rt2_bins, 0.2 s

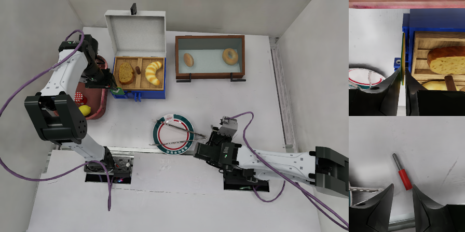R 143 -171 65, 75 -14 -64, -19 -98 -1, 30. L 325 303 138, 0 0 -100, 100 4 0, 4. Camera -26 25 839, 31 0 -95, 5 -100 2

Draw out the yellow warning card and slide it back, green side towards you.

0 128 128 128 128 128 128 168 129 129 126 128 128 128 255
